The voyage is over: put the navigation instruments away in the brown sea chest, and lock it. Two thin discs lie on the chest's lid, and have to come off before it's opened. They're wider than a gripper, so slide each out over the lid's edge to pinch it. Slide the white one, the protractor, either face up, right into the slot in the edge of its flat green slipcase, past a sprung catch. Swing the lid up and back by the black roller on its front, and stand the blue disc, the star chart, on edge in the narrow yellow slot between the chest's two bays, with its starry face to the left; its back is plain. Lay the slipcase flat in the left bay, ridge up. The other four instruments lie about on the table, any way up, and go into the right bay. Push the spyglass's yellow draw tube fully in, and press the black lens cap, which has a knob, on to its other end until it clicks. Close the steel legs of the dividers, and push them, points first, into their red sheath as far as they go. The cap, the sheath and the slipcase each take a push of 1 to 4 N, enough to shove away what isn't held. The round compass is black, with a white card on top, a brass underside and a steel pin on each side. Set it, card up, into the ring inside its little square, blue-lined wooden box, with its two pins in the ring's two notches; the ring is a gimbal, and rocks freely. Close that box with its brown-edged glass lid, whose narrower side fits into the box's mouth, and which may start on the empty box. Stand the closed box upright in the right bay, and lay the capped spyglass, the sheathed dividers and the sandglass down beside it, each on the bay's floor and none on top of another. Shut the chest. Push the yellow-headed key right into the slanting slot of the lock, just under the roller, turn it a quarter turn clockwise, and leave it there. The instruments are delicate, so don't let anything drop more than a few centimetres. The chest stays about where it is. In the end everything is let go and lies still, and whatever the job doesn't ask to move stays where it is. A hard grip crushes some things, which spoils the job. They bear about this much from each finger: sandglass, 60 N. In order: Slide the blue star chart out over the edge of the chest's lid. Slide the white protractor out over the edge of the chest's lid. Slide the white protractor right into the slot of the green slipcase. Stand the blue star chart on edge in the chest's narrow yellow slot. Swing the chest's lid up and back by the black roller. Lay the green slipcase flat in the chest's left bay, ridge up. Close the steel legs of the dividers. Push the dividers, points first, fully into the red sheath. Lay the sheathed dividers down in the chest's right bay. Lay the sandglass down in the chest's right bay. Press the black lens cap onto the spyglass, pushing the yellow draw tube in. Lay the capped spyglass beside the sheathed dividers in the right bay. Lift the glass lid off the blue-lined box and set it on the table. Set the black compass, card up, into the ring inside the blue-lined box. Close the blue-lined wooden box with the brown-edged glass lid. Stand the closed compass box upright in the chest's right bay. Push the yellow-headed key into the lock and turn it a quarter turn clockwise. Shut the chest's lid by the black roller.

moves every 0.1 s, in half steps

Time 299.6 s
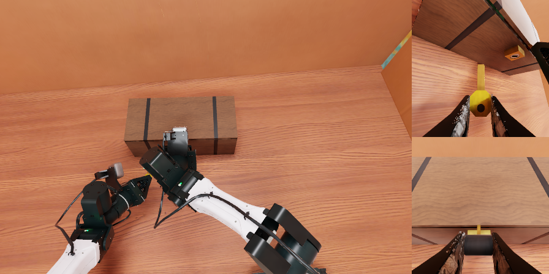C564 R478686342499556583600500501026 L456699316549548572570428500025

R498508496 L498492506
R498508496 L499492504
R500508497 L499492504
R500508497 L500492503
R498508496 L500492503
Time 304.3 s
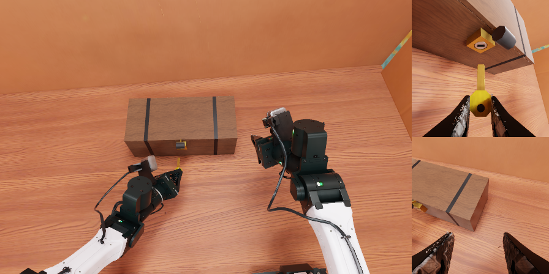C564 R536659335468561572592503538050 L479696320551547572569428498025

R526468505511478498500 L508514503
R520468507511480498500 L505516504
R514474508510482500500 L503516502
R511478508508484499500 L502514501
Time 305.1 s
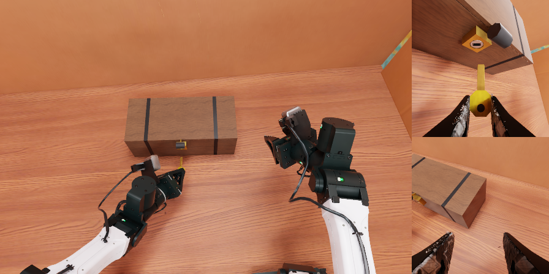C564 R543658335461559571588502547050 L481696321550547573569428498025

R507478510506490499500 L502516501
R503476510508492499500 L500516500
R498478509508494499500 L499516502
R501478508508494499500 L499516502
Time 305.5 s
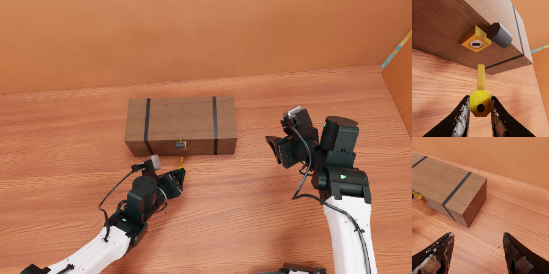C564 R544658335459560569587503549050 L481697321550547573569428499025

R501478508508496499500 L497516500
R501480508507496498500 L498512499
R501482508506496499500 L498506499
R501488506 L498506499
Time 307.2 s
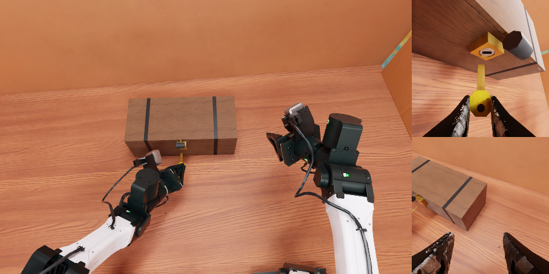C564 R544655336458557570586501551050 L481700326548550573570429502025

L499496522
L498496519
L499496512
L500494507
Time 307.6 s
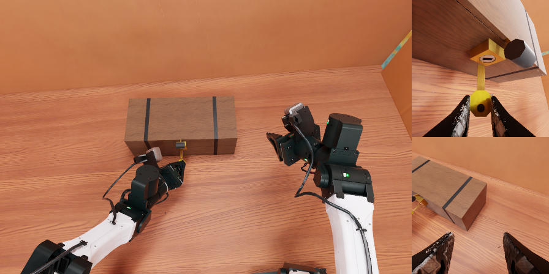C564 R544655336458557570586501551050 L481701328548549573570429502025

L498494506
L498494506
L498494506
L500496503
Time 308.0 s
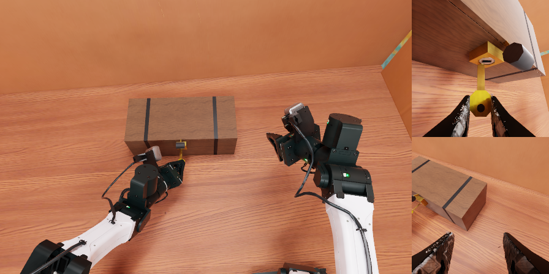C564 R544655336458557570586501551050 L481700329548549573570429501025

hold
hold
hold
hold
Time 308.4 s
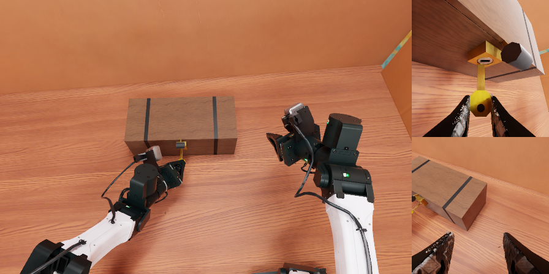C564 R544655336458557570586501551050 L481700329549549572570429500025

L501490508502498497490
L502482514505498496490
L502484511
L502492504
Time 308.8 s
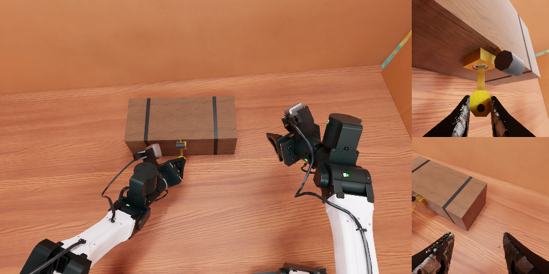C564 R544655336458557570586501551050 L481698330549547573570428499025

L502496501
L502496501
L500496503
L502496501
L502496501
L502496501
L502496501
L502496501
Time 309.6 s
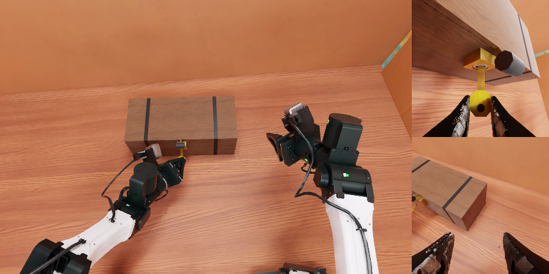C564 R544655336458557570586501551050 L481698330550547573569428499025

L502496501
L502496501
L502496501
L502496501
L500496503
L500496503
hold
L502496501
hold
hold
hold
L500496503
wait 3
L501498508
L501498516499500502490
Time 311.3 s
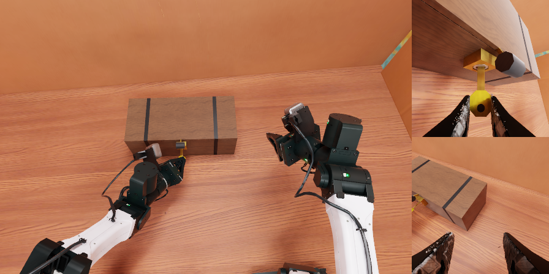C564 R544655336458557570586501551050 L481698331549547573569428500025

L500498513
L499498512
L499500514
L500500513
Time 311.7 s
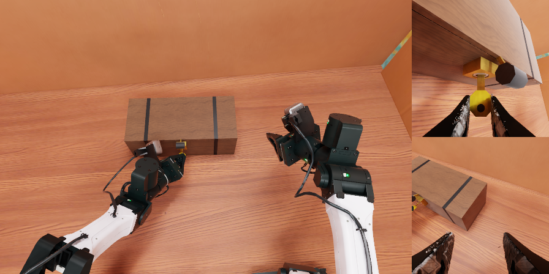C564 R544655336458557570586501551050 L481698333548548574570428501025

L499500512499504502490
L499500512
L499500512
L500502510
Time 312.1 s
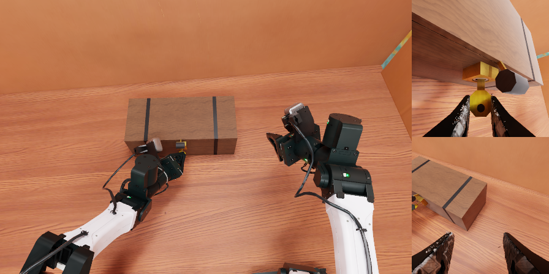C564 R544655336458557570586501551050 L481698334549549572570429501025

L500502510
L500500510
L498500509
L498500509
L498500509
L498500509
L498500509
L501500506499500514490
L503500502499500532490
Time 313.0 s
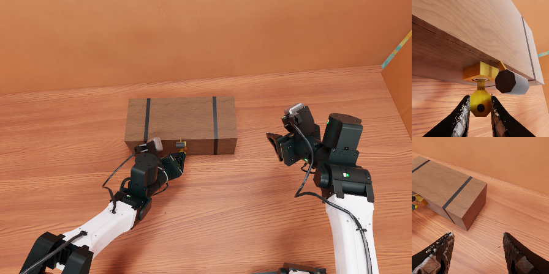C564 R544655336458557570586501551050 L481698334549550572571429501025

L502500501501500543490
L500502503503498550490
L500502503505498551490
L499502502503498552490
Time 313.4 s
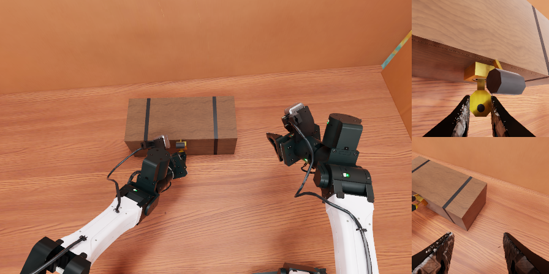C564 R544655336458557570586501551050 L481699334534563570587451502025

L498502503503498552490
L498504503505500554490
L499502502505500554490
L499504502502500554490
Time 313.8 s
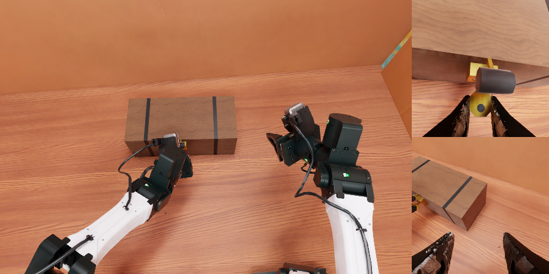C564 R544655336458557570586501551050 L480699334516569570597475502025

L499502502502500554490
L499502502502502554490
L499504502502502554490
L499504502502502554490
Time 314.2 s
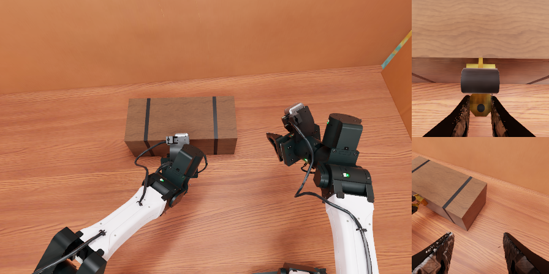C564 R544655336458557570586501551050 L480700334499572569600499502025

L499504502502500554490
L499504502502500554490
L497504500502500554490
L497502500502502554490
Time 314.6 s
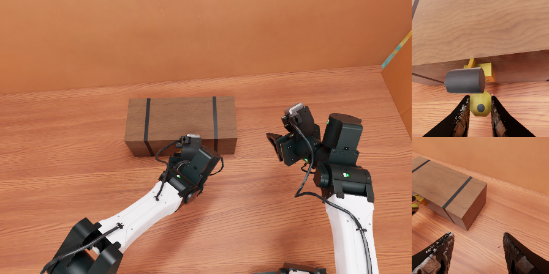C564 R544655336458557570586501551050 L479700334478569569596529501025

L498504499502502554490
L497504500502500554490
L498502499502500554490
L498502499502500554490
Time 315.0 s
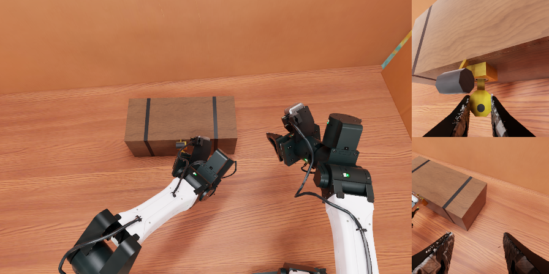C564 R544655336458557570586501551050 L478700334461561569584554500025

L498502499502500554490
L498502499503500557490
L498502499503500557490
L498502499503500557490
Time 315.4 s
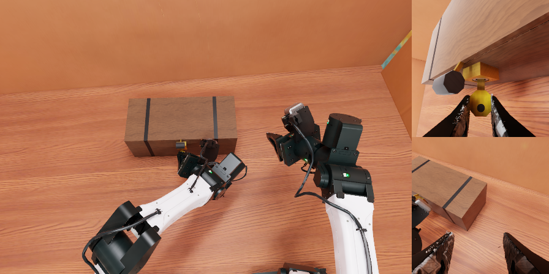C564 R544655336458557570586501551050 L478700334448551568569572499025

L497502500503502540490
L498502499505502524490
L498502499504502515490
L498502499504502515490
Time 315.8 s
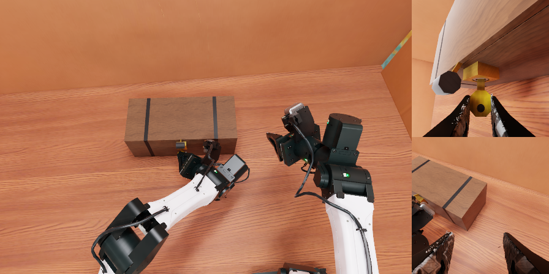C564 R544655336458557570586501551050 L477700334442545568561579499025

L498502499504502515490
L497500500504502505490
L496500502502500494490
L497500500502500494522
L497500500502500497522
L498500496500502497517
L488502489
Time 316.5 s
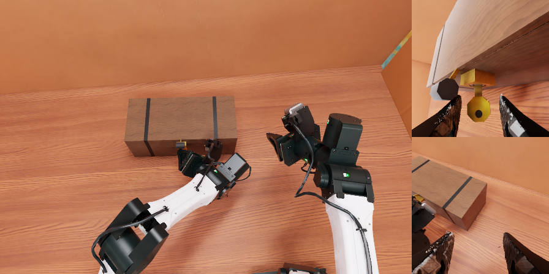C564 R544655336458557570586501551050 L479700336445545570564577500045

L487502488
L484500488
L484500488
L486502489
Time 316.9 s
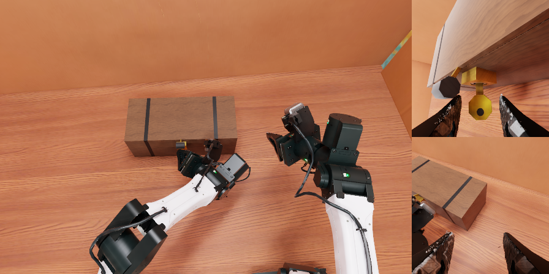C564 R544655336458557570586501551050 L478699335445546570564577500045

L504492471
L518482456
L532474454
L538470476514498488500
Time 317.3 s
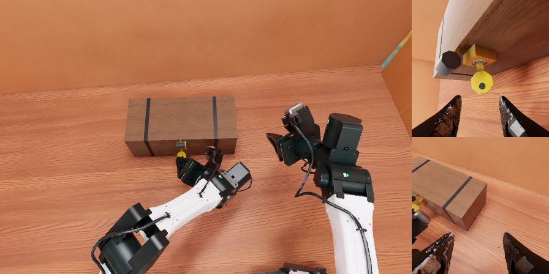C564 R544655336458557570586501551050 L479698328443547567559581494045

L523470482515498486500
L507474480512496491500
L501474476509498494500
L503480475508498496500
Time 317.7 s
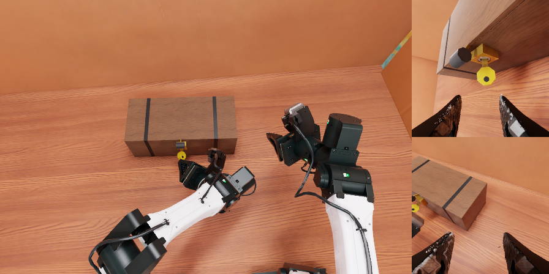C564 R544655336458557570586501551050 L480695325444547569562578498045

L499488477506498499500
L500492480
L499492482
L497490480
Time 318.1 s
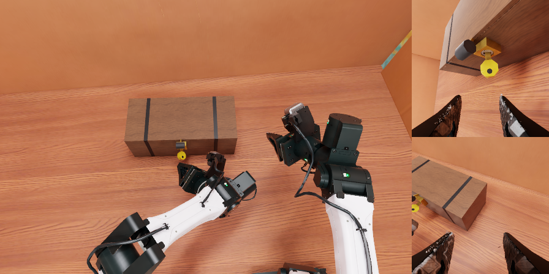C564 R544655336458557570586501551050 L480694322444546568562578498045

L499490482
L500492487
L500496493
L499498494
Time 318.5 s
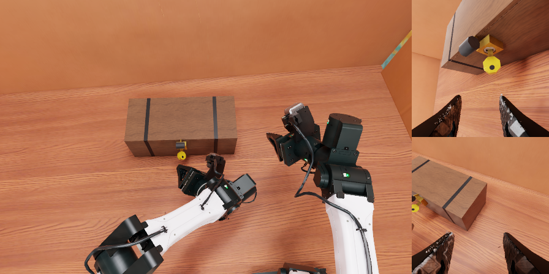C564 R544655336458557570586501551050 L480693320444546568563578499045

L499498494
L501496496
L501496496
L500496497
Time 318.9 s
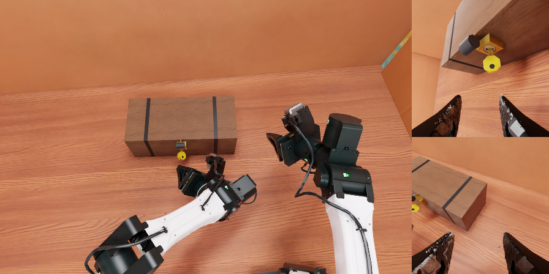C564 R544655336458557570586501551050 L480693320444546569563578500045

hold
hold
hold
hold
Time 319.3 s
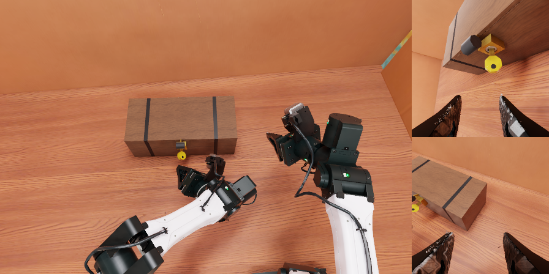C564 R544655336458557570586501551050 L480693320444545569563578500045

hold
hold
hold
hold
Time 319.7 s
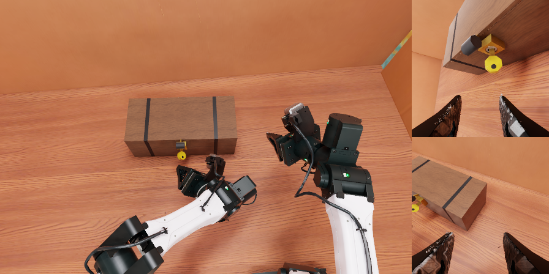C564 R544655336458557570586501551050 L480692320444545569563578500045

hold
hold
hold
hold
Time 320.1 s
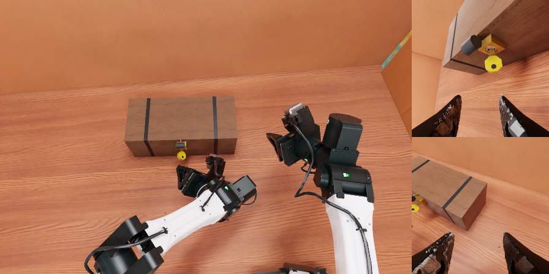C564 R544655336458557570586501551050 L480692320444545569563578500045

hold
hold
hold
hold
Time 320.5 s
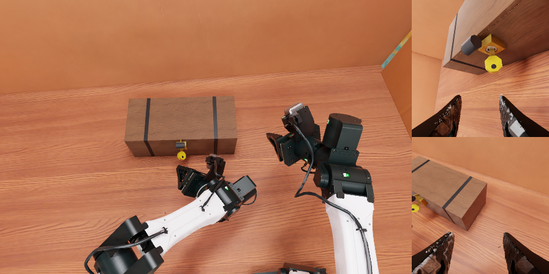C564 R544655336458557570586501551050 L480692320444545569563578500045

done
